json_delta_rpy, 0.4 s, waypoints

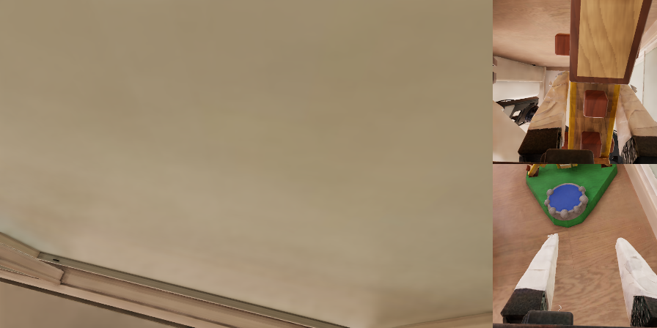R 228 -184 255, 10 89 -44, 96 -20 -18, 46. L 229 207 241, -16 -75 -65, 98 -21 1, 31. Camera 521 97 952, -45 -9 -89, -19 98 0

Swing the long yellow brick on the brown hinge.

{"right": {"position": {"x": -0.1, "y": -0.1, "z": -0.1}, "grip": 0.46}, "left": {"position": {"x": 1.6, "y": 9.6, "z": 1.6}, "rotation": {"roll": -5.2, "pitch": 2.0, "yaw": 0.0}, "grip": 0.00}}
